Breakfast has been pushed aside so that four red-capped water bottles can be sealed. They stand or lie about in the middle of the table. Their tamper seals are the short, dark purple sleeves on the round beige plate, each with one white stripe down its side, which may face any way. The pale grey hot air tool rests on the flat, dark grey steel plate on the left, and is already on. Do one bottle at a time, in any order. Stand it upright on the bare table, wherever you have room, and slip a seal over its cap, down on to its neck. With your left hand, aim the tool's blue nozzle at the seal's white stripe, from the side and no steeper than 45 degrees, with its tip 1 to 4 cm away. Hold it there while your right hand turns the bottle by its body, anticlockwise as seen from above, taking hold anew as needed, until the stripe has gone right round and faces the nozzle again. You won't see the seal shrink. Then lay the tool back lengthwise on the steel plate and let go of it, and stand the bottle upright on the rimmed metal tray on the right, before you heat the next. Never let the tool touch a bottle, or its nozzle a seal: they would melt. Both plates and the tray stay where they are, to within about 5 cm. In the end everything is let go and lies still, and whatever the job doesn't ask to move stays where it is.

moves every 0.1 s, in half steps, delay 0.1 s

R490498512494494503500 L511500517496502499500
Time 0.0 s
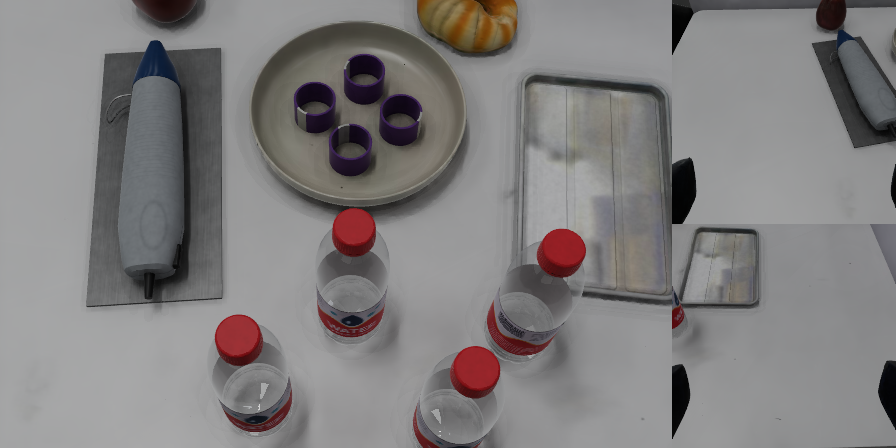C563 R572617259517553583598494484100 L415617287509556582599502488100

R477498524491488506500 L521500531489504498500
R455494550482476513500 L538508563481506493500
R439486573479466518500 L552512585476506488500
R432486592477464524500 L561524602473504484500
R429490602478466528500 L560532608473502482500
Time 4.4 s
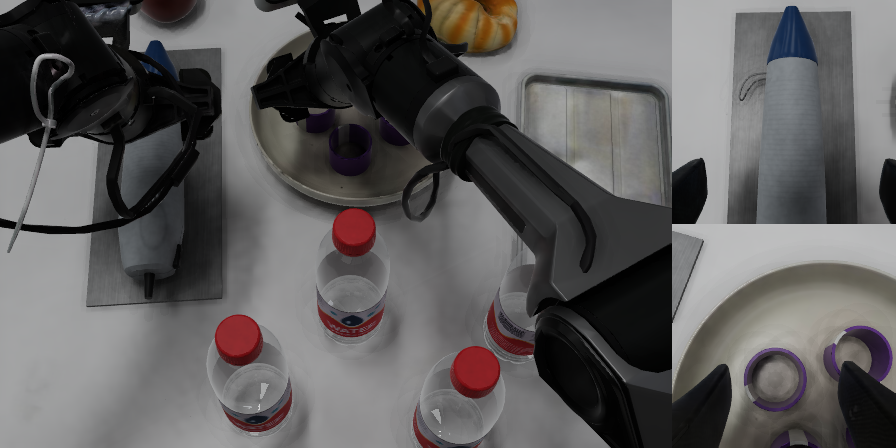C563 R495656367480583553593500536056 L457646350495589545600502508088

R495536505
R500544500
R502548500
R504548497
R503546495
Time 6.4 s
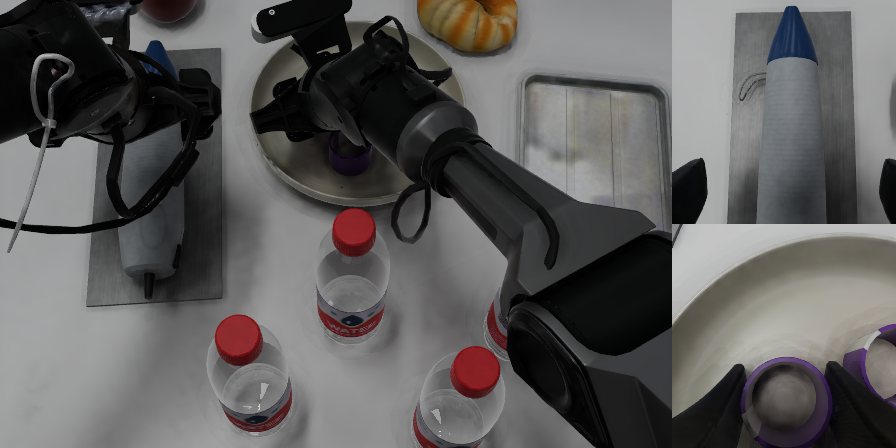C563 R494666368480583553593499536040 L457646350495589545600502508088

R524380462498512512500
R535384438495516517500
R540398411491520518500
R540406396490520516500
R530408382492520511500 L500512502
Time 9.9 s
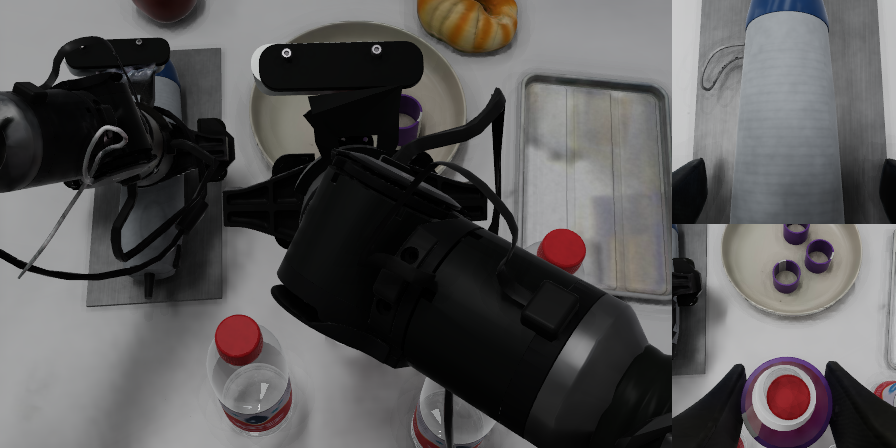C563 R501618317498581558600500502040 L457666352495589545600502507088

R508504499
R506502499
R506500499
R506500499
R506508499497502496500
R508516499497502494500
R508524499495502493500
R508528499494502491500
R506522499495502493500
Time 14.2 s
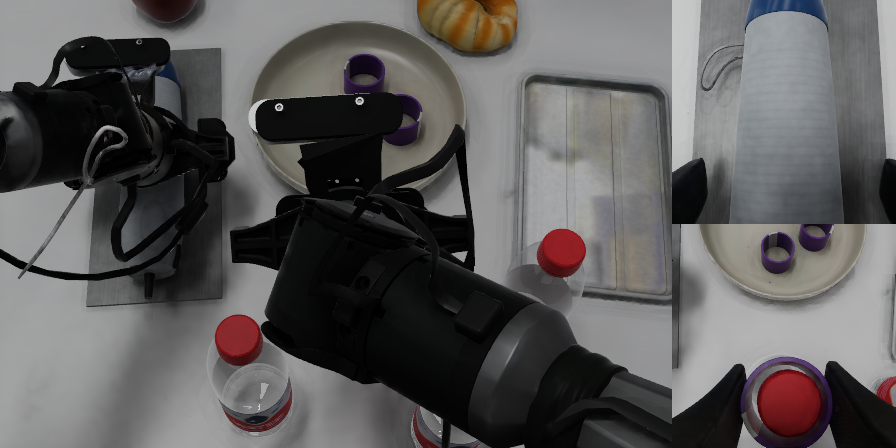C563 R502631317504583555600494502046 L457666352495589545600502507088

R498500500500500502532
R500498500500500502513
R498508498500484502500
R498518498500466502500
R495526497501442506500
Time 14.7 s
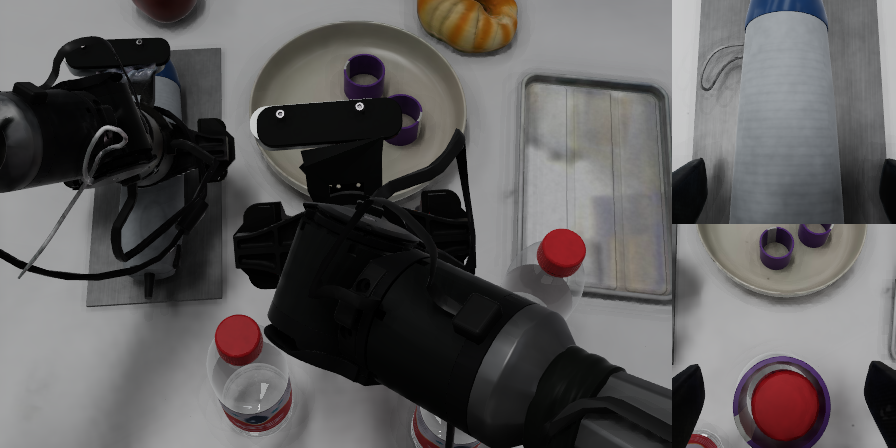C563 R503633316503584555600492506085 L457666352495589545600502507088

R489530498502426510500
R485532496502416512500
R483528495502418514500
R484514499504440512500
R484510501506444513500
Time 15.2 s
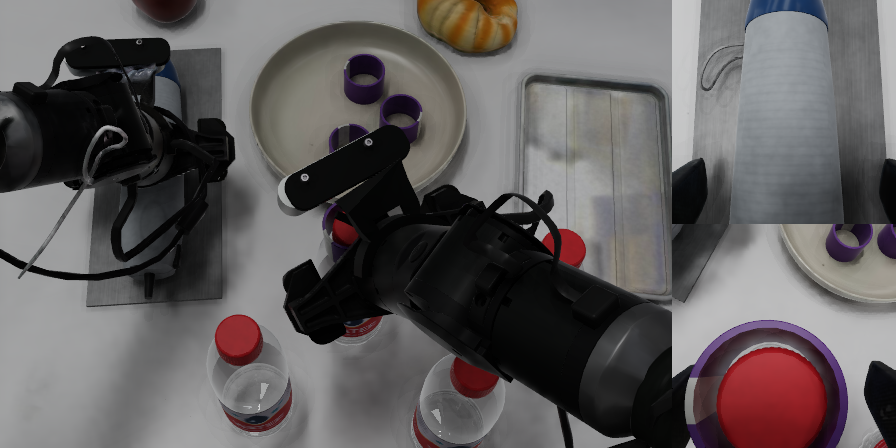C563 R503642315474586545584497554085 L457666352495589545600502507088

R488510500504450512500
R490508502506454509500
R490508504506462509500
R492508503503468508500
R496504503503480506460
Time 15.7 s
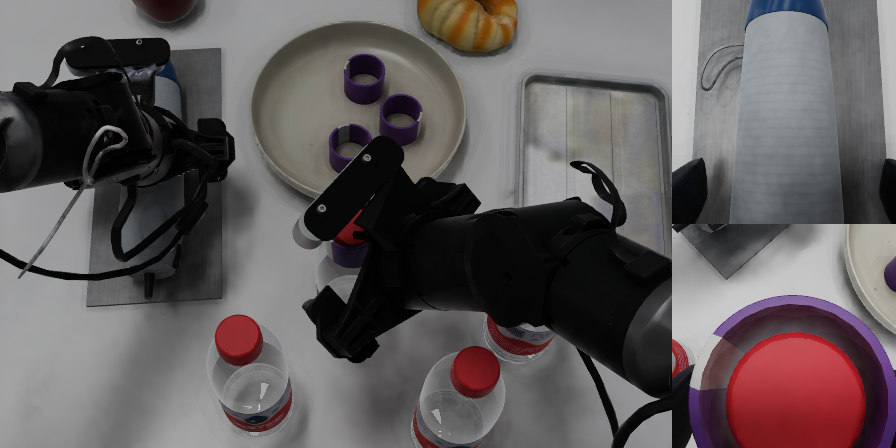C563 R501645314456583534562501579085 L457666352495589545600502507088

R496500501501490504460
R496496501501498504465
R498498500500502502481
R498498500500502502481
R498498500498502502481
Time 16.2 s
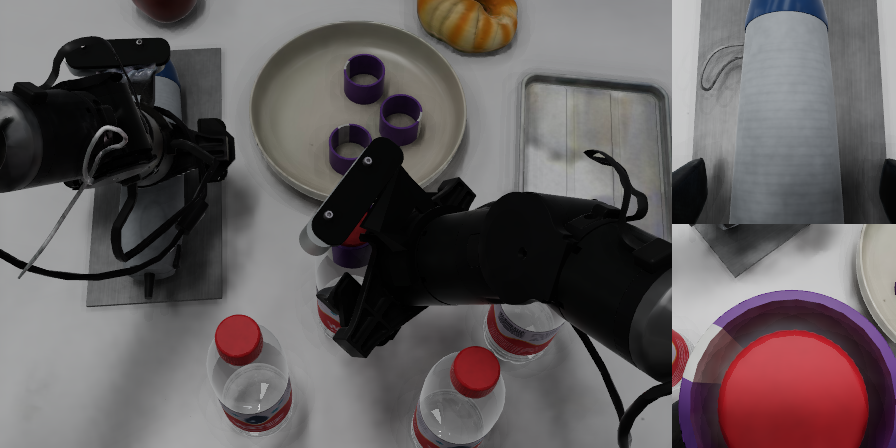C563 R501646314453583531556501583055 L457666352495589545600502507088

R494454511507502505490
R489412520514502510490
R489400522511510508490
R490392528511518508490
R494406535509538507490 L500500500500500500460
R495424535505550503490 L500498500500500500460
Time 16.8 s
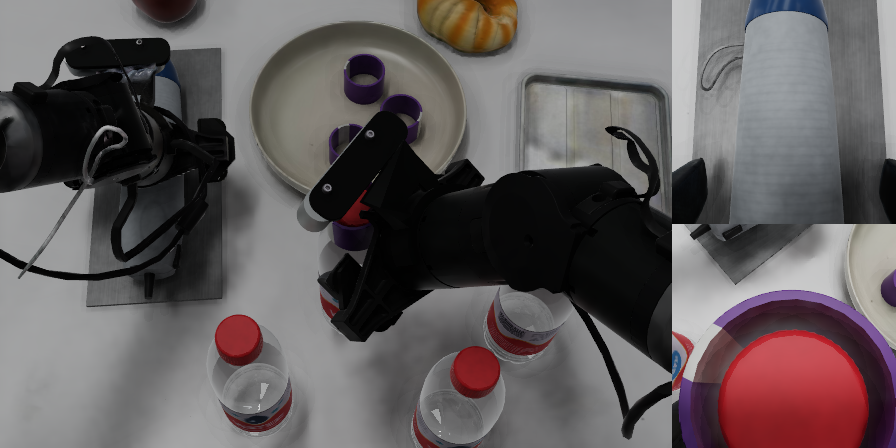C563 R502639315456584532560501580055 L457666352495589545600502507081

R498440537505562505490 L500500500500500500460
R500446538507568507490 L502500500500500498475
R500454538512572512490 L502500498500500498476
R499458535516572514490 L502500498500500500476
R497466531520564513490 L507468507504502497490
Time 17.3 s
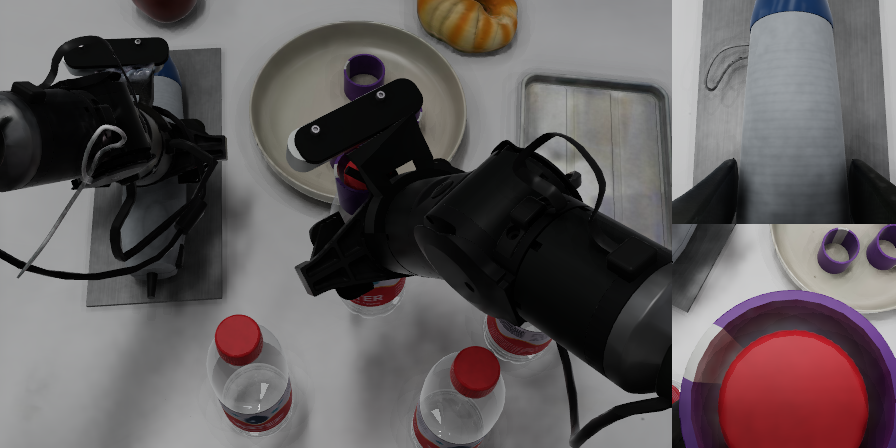C563 R505636319478586545589498546055 L457666352495589545600502507054

R494472527522556513490 L512436514509502494490
R483484523521532515490 L509412507508510497490
R475496518517514518490 L508392501508516497490
R472498513513500516490 L505392479506538499490
R471496511510496515490 L502400461502554502490
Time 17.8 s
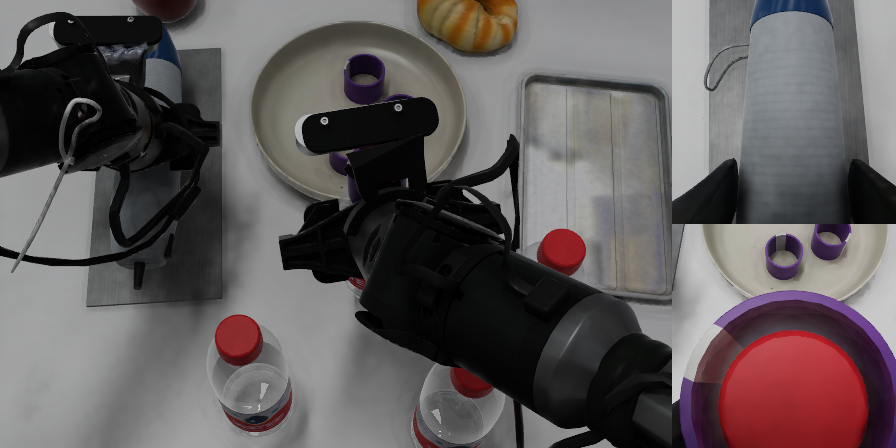C563 R506639321492582557599498516055 L457656350498589545600502500054

R473490508510494513490 L502412447507570503490
R475488508510494511490 L500422439511576504490
R477488508510494511490 L501428441517580505490
R477486508508494511490 L504426449523582504490
R477484508508496511490 L504424461527582504490
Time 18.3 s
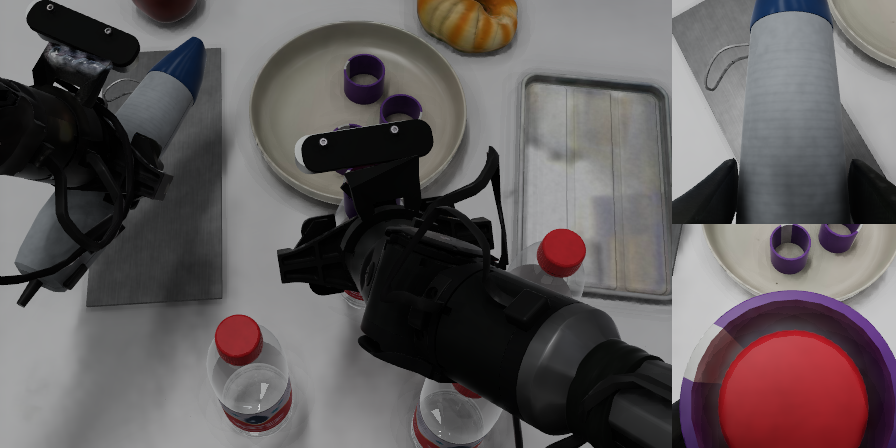C563 R505643321491581557599499517055 L456643337517590541588506452054

R479482509508496509490 L503424469529582505490
R490498502503498504490 L497428480524582508490
R499514494498500498490 L490432487518582513490
R499504496498502500531 L485434494518586511490
R500498498498502500531 L484432499522588509490
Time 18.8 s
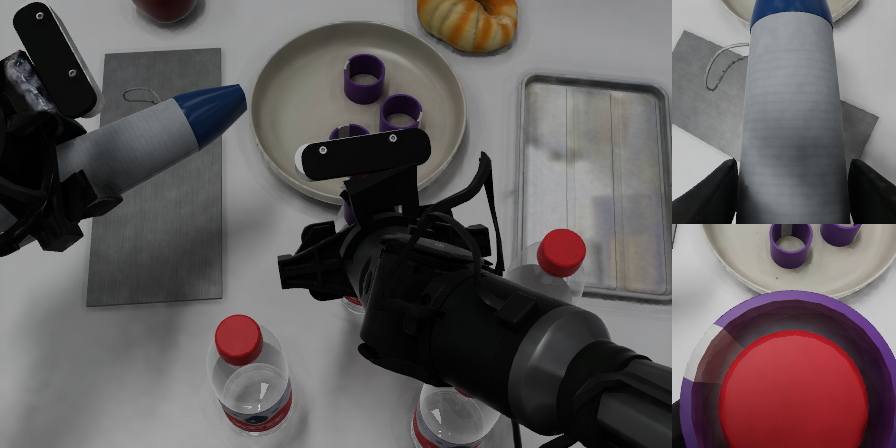C563 R505646321491582557599499516059 L453633330534588533545516412054

R500498498498508500522 L490438500529586503490
R498498498500512502500 L500444498532580499490
R496496499500518502500 L521464495528562496490
R494492501501520504500 L538478494521546495490
R494490503503518504500 L548494494513526494490
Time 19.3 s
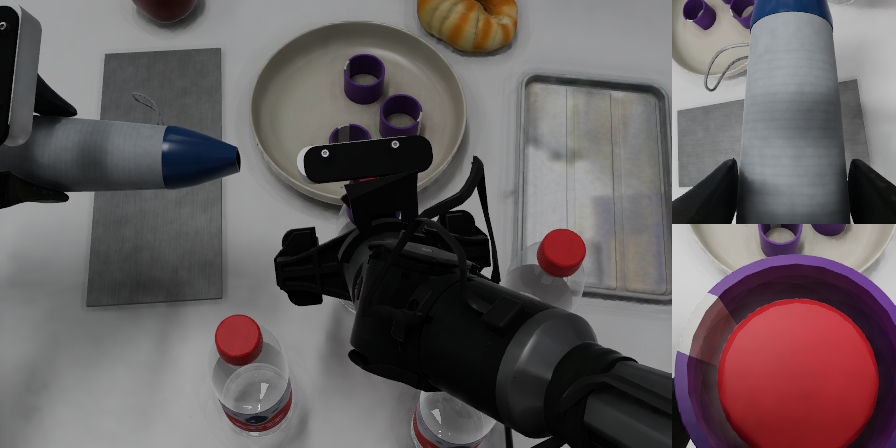C563 R506647320496582556600499510084 L451626329547585524494530405054

R494490503502514502500 L552506494505514495490
R492492503502508502500 L548512494501506496490
R492492503 L542512497
R492492503 L529502502
R492492503 L519494505501496496490
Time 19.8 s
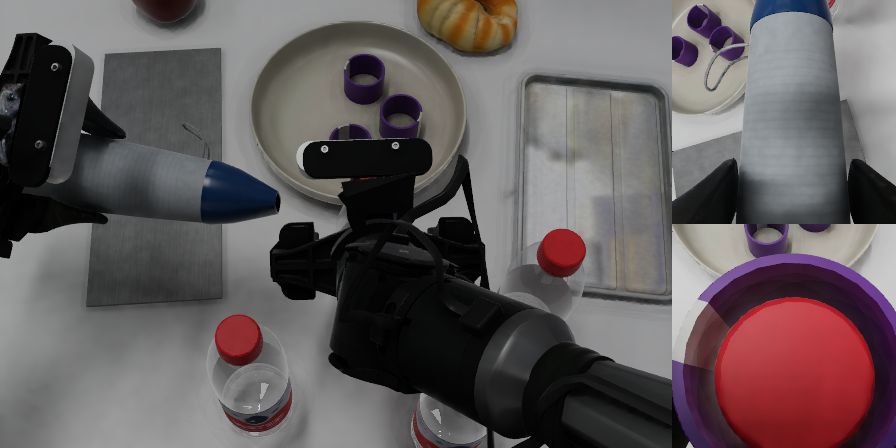C563 R506647320500582557600499502084 L458630326549585521483532407054

R492492503 L513488508501496496490
R492492503 L511488508501496496490
R492492503 L509488509
R492490503 L509486509
R494492503 L509486509
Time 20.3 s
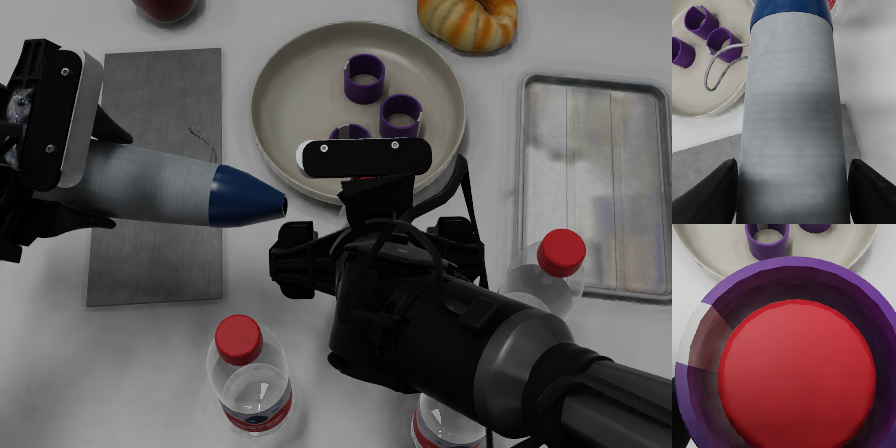C563 R506646320500582557600499502084 L459630326549585520484532406054

R496496503 L509486509
R498496500 L509486509
R498496500 L509486509
R498496500 L508488509
R498496500 L506490509
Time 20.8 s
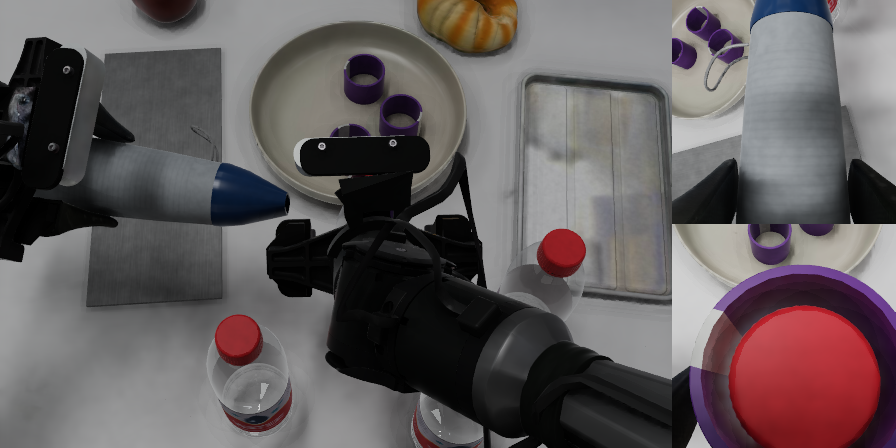C563 R506646321499582557600499502084 L460630326550584521485532407054

R498496500 L505494505
L505496503
L503496504
L503496504
L502496502
L502496502
R501498508 L509496503
R504500514 L513498504
R504500512500500500460 L517500503
R503502508500500500460 L517500503
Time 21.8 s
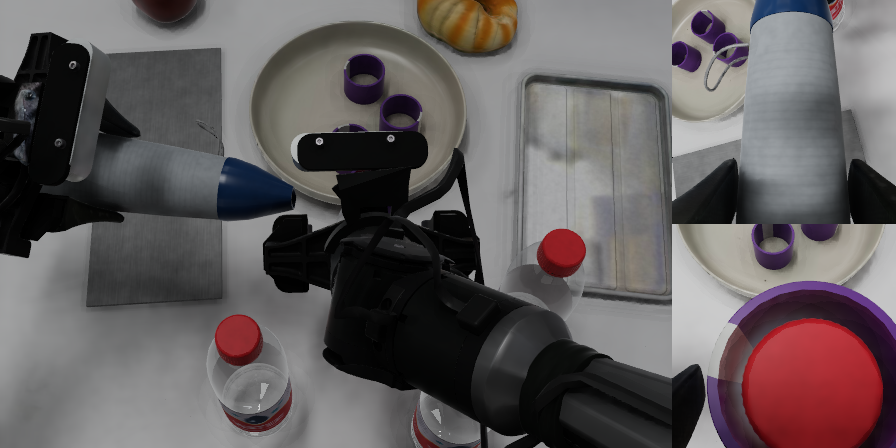C563 R505645321499582558600500502077 L461630326550584521485533407054

R503506504500500500466 L511498504
R502506502498500500480 L505496505
R500502502498482498480 L503496504
R500496502500464498480 L503496504
R500498500500436500490 L501496504
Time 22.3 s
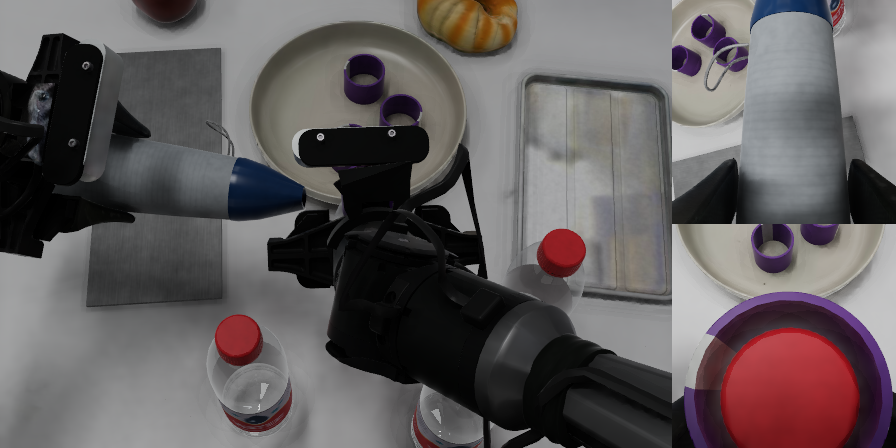C563 R505645322497582558600499506056 L463630327550584521485532407054

R500500498498422500490 L501496504
R498498498500438500490 L501496504
R495502495500444500490 L501496504
R495500495500448502490 L501496504
R495502493500442502490 L501498504
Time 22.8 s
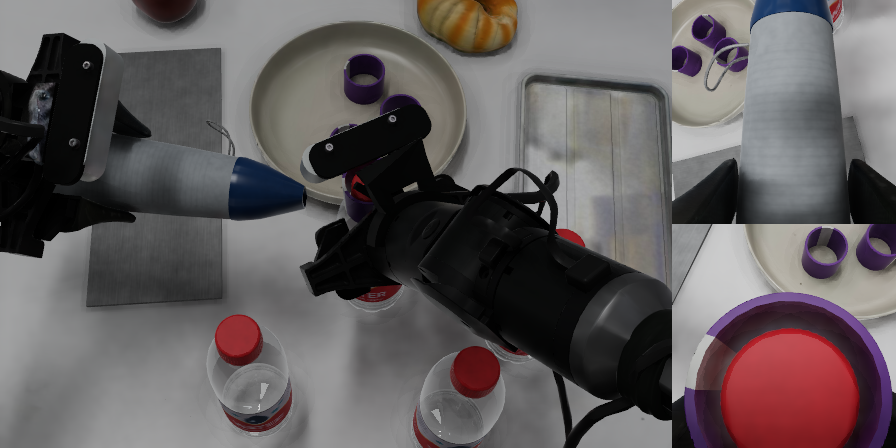C563 R505645323475583549588499547056 L463630327550584521486533407054

R495502493501444504490
R495504493501436504490
R493502493501446504490
R491500493501428504490
R493502493499416504490
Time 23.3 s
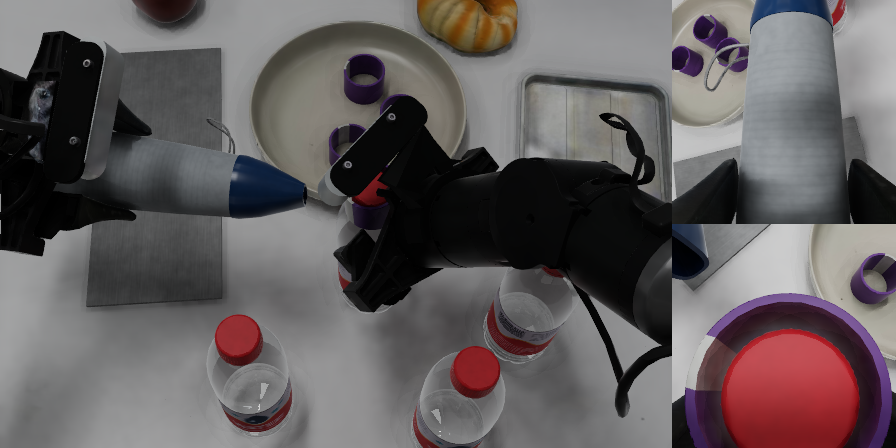C563 R505645322455583534561500579056 L463630327550584522486533407054

R492500491499402504490
R492500489499408504490
R494502487497416505490
R496502486496436503490
R498502486496452503490
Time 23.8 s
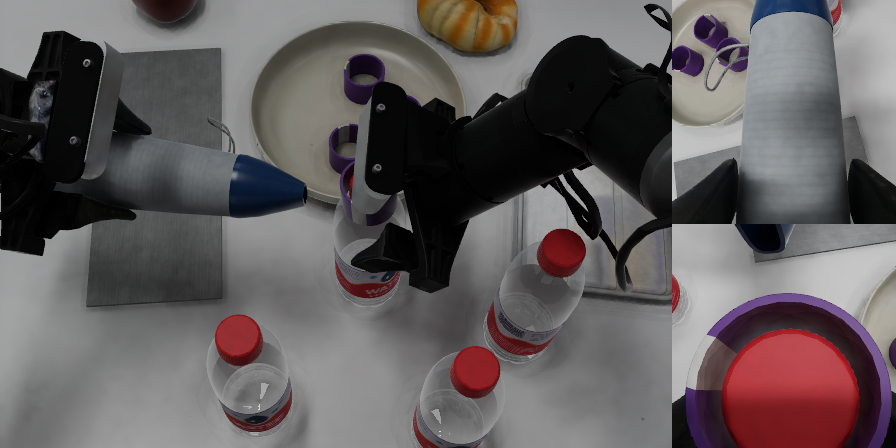C563 R504645322443582503505500600056 L463630327550584522486533407054

R500502488496472503490
R500504490496486503490
R501504492496494503530
R499504492494498501530
R499504494494524501522
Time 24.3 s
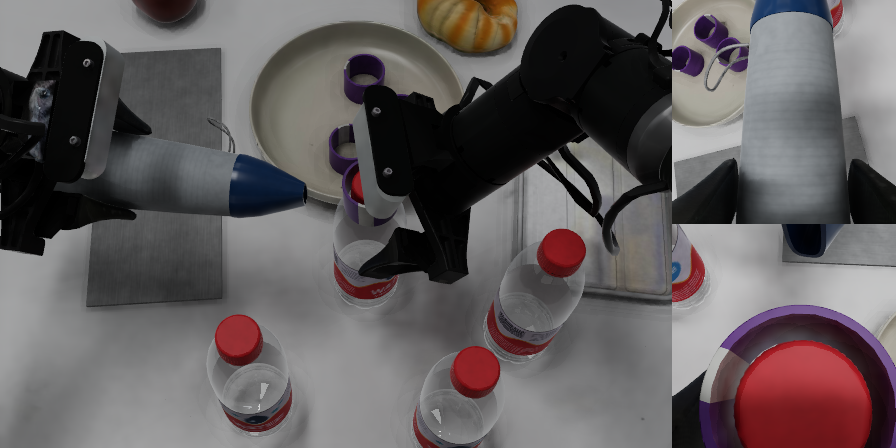C563 R504645321443582493489501599072 L463630327550584522486533407054

R500506500496552503500
R501506504498588502500
R498500512503610504500
R498498514503626504500
R504500515502616502500
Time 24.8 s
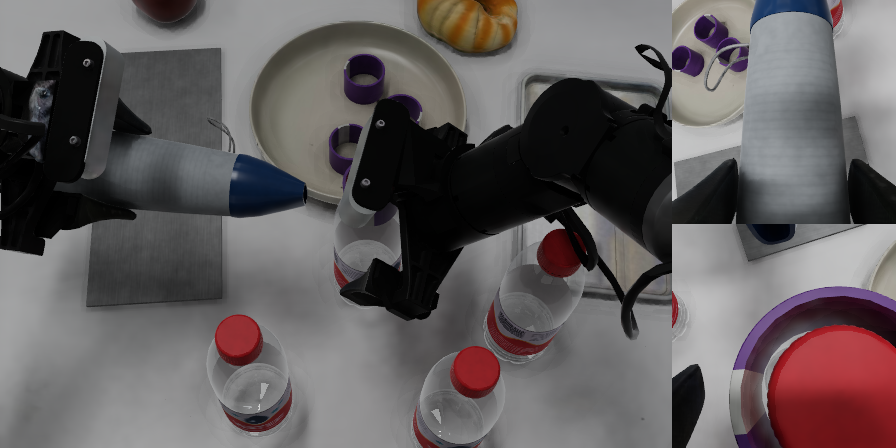C563 R504646320447583517534502594085 L463630327550584522486533407054

R506498515503592504500
R510500511502574502500
R508498509505566503500
R509500505502564502500
R505496507505564505500
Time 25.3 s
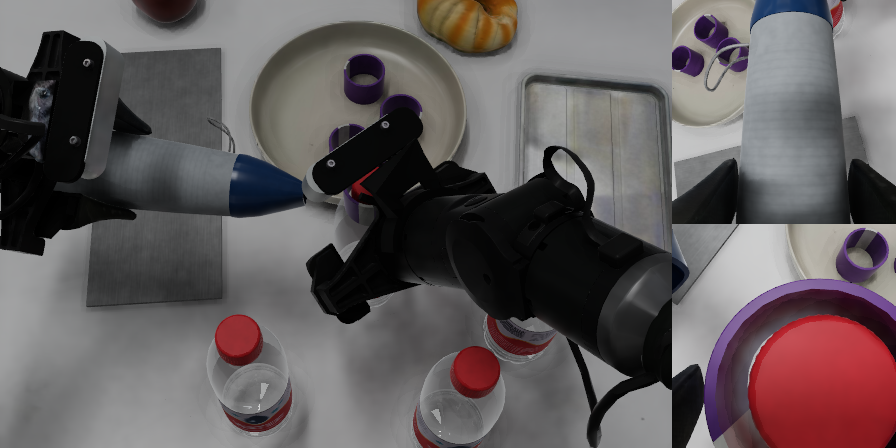C563 R505646321468584544581500558085 L463630327550584522486533407054

R505496507505574505500
R509500505505582503500
R509502505502572502500
R509504505502558502500
R506506501500534500500
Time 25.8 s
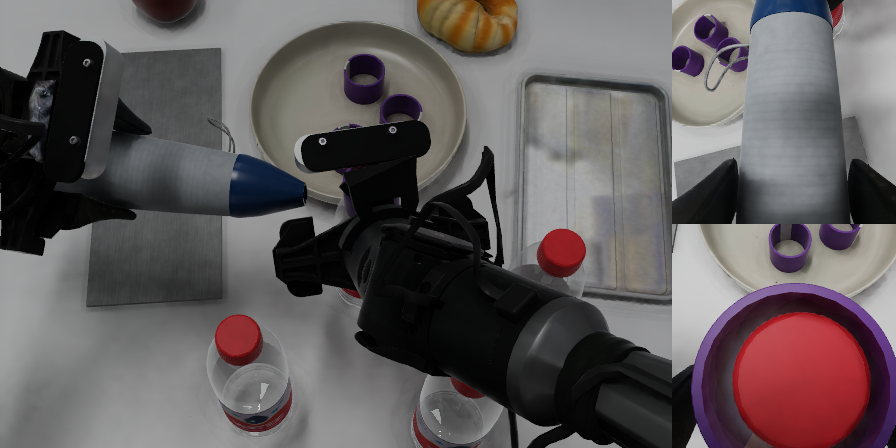C563 R505645322493582557599500512085 L463630327550584522486533407054

R504506499500516500500
R504504499498504498460
R502504500498502498460
R502504500498500498465
R502508500498500498479
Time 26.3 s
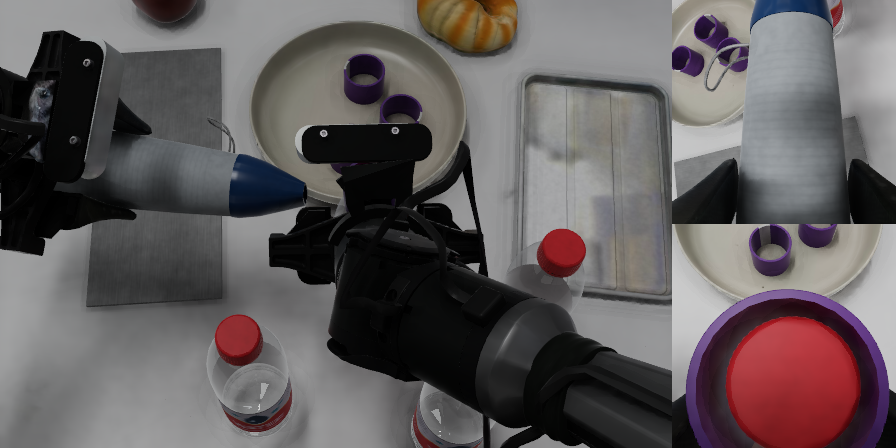C563 R506645323499581558600500502056 L463630327550584522486533407054

R500502500498482498480
R500498498498464498480
R499500496498436498490
R497502494498424500490
R497500496500438502490
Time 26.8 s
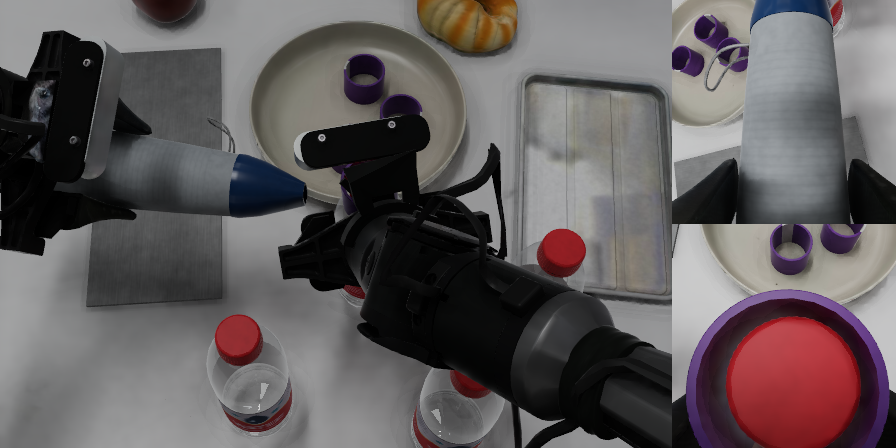C563 R506644323488582555597498524056 L463630327550584522486533407054

R495502493498444502490
R493502493501450504490
R494504491500444502490
R493502493501444504490
R493504493501436504490
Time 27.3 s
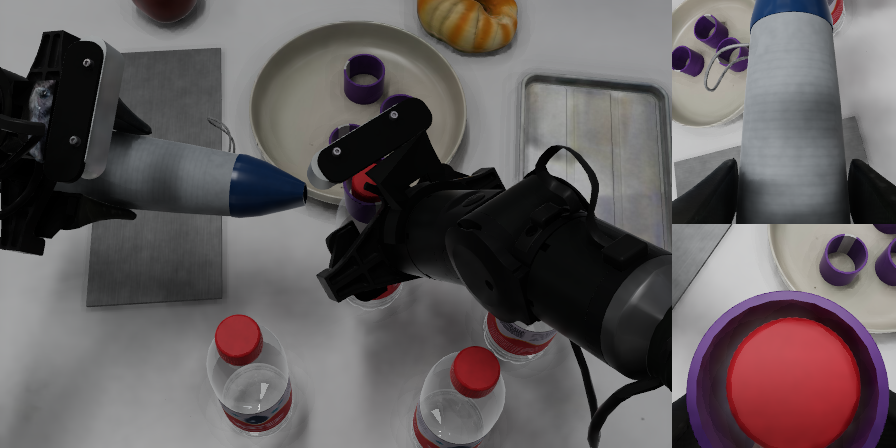C563 R506644322467583544579499561056 L463630327550584522486533407054

R491502493501446504490
R491502493499428504490
R491502491497416505490
R491502491499402504490
R492502487499408504490
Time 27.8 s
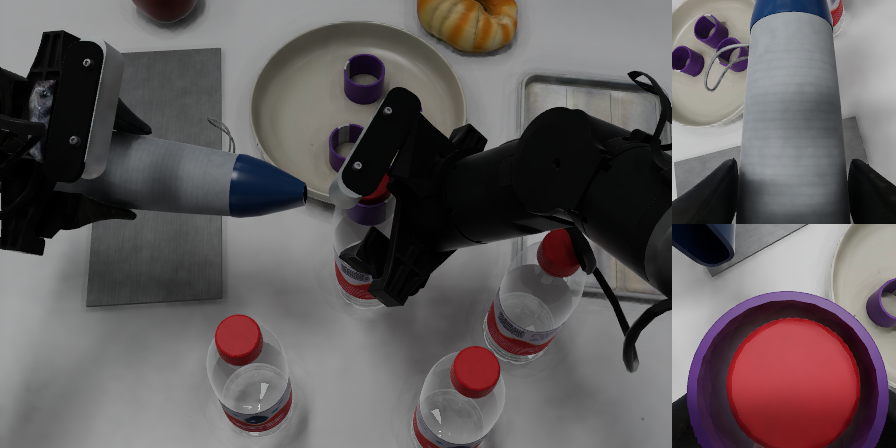C563 R505644322448583523540500592056 L463630327550584522486533407054

R494502485497416505490
R496504485494436503490
R496504485494452503490
R498504486496472501490
R500504488496486501490
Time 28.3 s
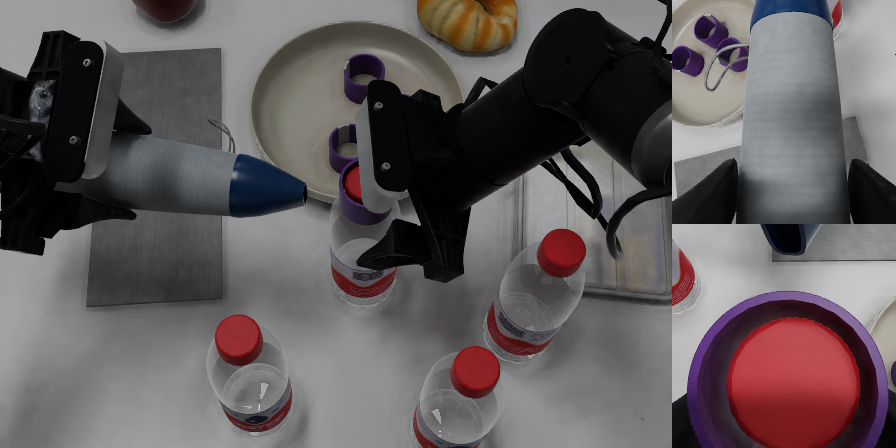C563 R504644322443582496493500600056 L463630327550584522486533407054

R500506488494494501530
R500506490494496503530
R499506494496524503521
R500506500498552502500
R499504504498588502500
